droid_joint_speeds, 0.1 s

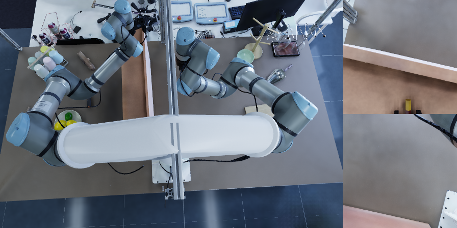R joints 52 -11 115 -163 123 123, 401 -93 553, -1 -1 -100, -97 -24 1, 48. L joints -67 -156 -83 -55 -131 43, 679 189 432, 0 0 -100, -97 -25 0, 26. Camera -170 -5 1633, 31 -1 -95, -6 -100 0

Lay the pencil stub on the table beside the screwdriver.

[0.00, 0.00, 0.00, 0.00, 0.00, 0.00, 0.45, -0.01, -0.01, 0.00, 0.02, 0.00, 0.01, 0.73]
